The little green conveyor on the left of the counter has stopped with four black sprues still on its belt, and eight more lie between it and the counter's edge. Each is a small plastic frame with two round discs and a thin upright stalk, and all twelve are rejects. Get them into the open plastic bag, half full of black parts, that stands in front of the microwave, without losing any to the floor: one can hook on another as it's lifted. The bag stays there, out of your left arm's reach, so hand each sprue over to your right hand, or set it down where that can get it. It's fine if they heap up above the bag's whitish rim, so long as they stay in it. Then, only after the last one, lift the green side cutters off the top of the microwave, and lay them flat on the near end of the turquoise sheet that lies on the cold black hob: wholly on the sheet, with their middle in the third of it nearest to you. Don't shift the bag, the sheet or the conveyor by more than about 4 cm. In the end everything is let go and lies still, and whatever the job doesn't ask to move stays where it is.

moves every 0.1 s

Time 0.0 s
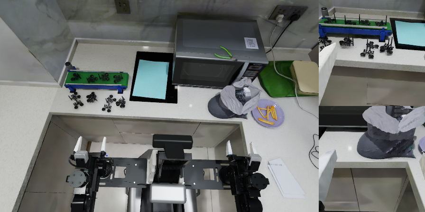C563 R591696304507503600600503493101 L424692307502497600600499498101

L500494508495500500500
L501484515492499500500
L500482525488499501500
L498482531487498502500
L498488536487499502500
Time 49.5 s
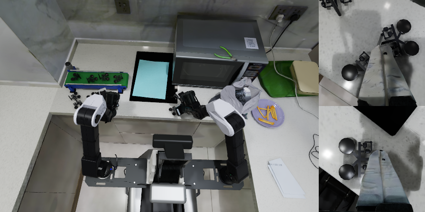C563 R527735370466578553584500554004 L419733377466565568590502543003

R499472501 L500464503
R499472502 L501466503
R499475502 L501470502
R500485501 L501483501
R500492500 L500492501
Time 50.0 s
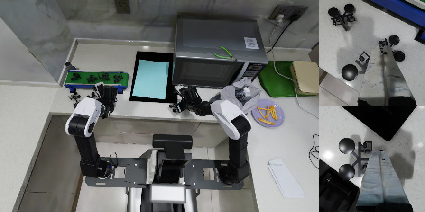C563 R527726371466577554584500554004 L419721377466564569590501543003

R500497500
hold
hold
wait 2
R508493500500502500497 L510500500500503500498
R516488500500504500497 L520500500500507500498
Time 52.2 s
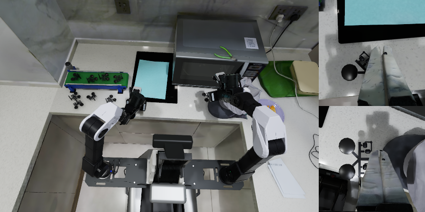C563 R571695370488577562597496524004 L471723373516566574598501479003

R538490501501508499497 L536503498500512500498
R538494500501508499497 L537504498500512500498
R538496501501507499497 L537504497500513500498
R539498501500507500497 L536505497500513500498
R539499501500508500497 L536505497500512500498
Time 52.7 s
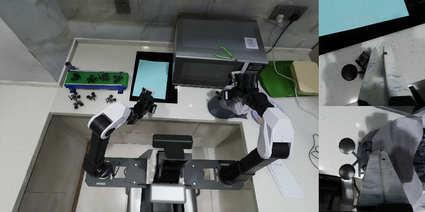C563 R589693370496577564599495513004 L488725371531566569591501458003

R540499501500508499497 L537505498500512499498
R539500501500507499497 L537505497500513499498
R539500501500507500497 L536504498500512500498
R539501501500508500497 L536504498500512500498
R540501501500508499497 L537504497500512500498
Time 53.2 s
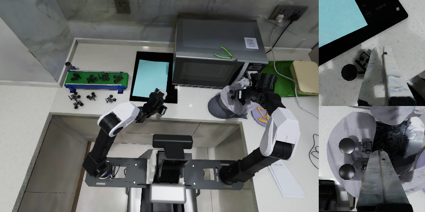C563 R607692370504576565600493501004 L506727370545566560580500440003

R539502501500507499497 L536506497500512500498
R536509501500507500497 L536508497500511500498
R532516501500506500497 L533509497500509500498
R520514500499503500497 L522507497500506500498
R509520498 L518507498500504500498
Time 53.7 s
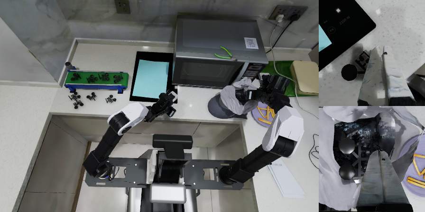C563 R621695370510575565599492493004 L519730368554566553570500429003

R503522500 L517508498
R501523499 L518508498500502500498
R501520499 L515509497500503500498
R500516499 L511507499
R500513500 L508506499
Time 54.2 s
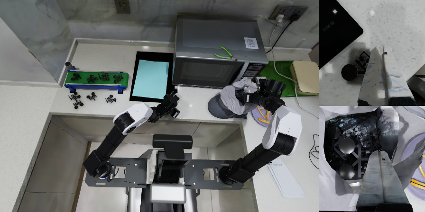C563 R621702370510575565599492493004 L525734368556566551567500426003

R500512500 L508505499
R500511500 L508504499
R500511499 L508504499
R500511499 L508504499
R500509499 L506504499
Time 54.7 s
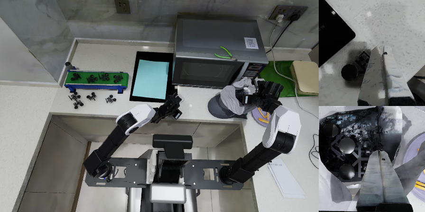C563 R622706370510575565599492493004 L529735367556566550567500426003

R500506499 L503502499
R500504500
R500503500
R500503499
hold
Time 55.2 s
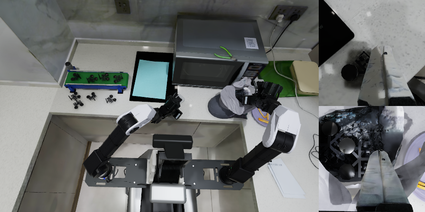C563 R622707370510576565599493493004 L529736367556566550567500426003

hold
hold
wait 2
R500499500500501500521 L500500500499500500540
R500498500500501500521 L500499500499500500540
R499490499500500500514 L498489498500500500540
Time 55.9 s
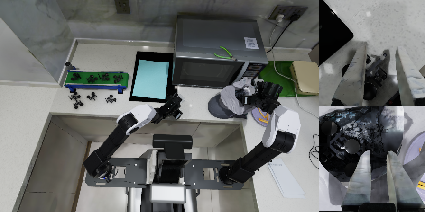C563 R621708370510576564600493493022 L529736367556566550567500426040

R499483498 L496481497500500500531
R493475498501499500500 L490470495501499499518
R487471497502498500500 L485466495501498499507
R476479496502496500500 L474476496500496500500
R469488497502494500500 L466486500500493500500
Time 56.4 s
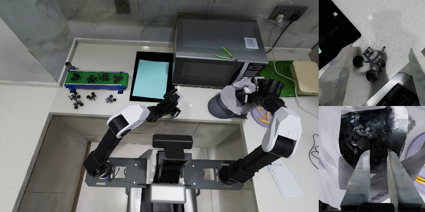C563 R616700368507576564600494497023 L523723365555564553569499428064

R465495497501493500500 L460497501500491500500
R466499496500494500500 L460501501500491500500
R465499496500494500500 L460502502499491501500
R465499496500493501500 L460500502500491500500
R465499496500493501500 L460500502500491500500
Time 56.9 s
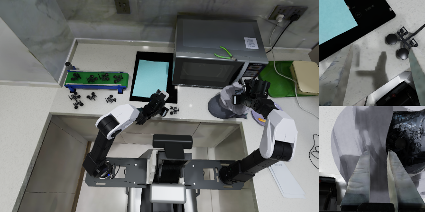C563 R601700367500577564600495506023 L506723366547565560578500438064

R465499497501494501500 L460501501500491500500
R465499497501493500500 L460501502500491500500
R465500496500493500500 L460501502500491500500
R465502496500493501500 L459501502500491500500
R465504496500493501500 L460501502500491500500
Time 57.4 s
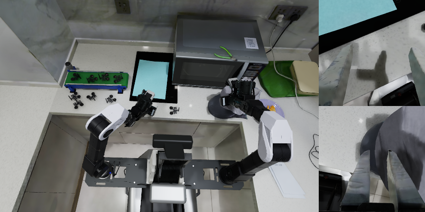C563 R584701366491577564598496518023 L486724368537565567587500451064

R467506495500493500500 L460500502500491500500
R467508495500493500500 L460500502500491500500
R467510495500494501500 L460500501500491500500
R467512495499493501500 L460501501500491500500
R468515495499493500500 L460501501500491500500
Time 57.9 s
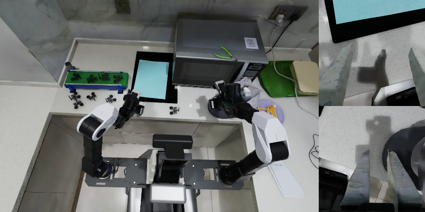C563 R569704365484576563596497528023 L467724370526564572594500466064

R469517495499494500500 L460501501500491500500
R470518495499493500500 L461501501500491500500
R470519495499493500500 L461501501500491500500
R470519495498494501500 L461501501500492500500
R470520494498494501500 L460501501500492500500
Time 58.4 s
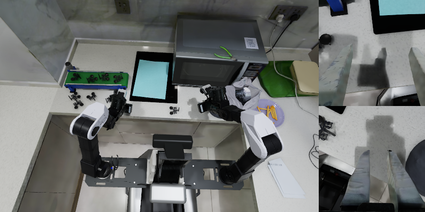C563 R555712364476576561593499538023 L449725371516564575598500479064

R471519495499493500500 L460501501500491500500
R471520494499493500500 L460501501501491500500
R471520494498494500500 L461501501501491500500
R472519494498494500500 L462502500500491500500
R481513496499496499500 L476502499499495500500
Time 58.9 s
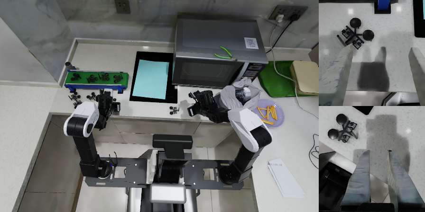C563 R543718362469576558588500547023 L432725372506563578600500493064

R484512496499497499500 L480501500499496500500
R484511497499497500500 L480501500500496500500
R484511497499497500500 L478501500500495500500
R487509497499498500500 L482501500500496500500
R489507498499498500500 L486501500500497500500
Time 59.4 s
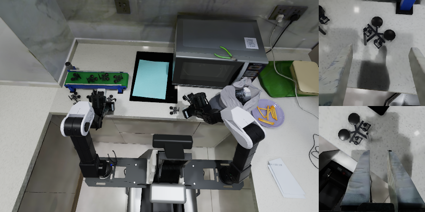C563 R536723361467576556586500551023 L423726372500563577600500500064

R491505499 L489501500500498500500
R492505499500499500500 L491501500500498500500
R492503499500498501500 L491501500
R493503499 L491500501500498500500
R493504499 L491500501
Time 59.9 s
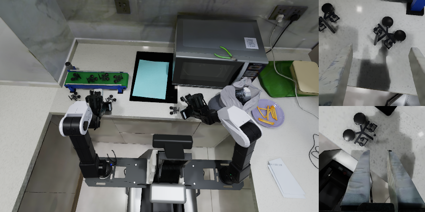C563 R533725361466577554585500553023 L419726372497563577600500503064

R494503499 L494500501
R496502499 L496500500
R498500500
hold
hold
hold
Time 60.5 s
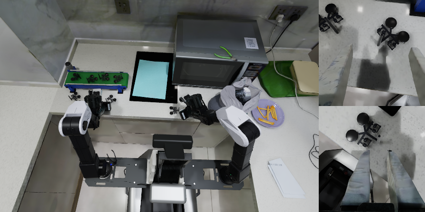C563 R532726360465577554584501554023 L417726373497563577600500504064

hold
hold
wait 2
R498505503 L500506504500499499462
R496510506 L500511508500499499462
R494515508 L499517511499499499476
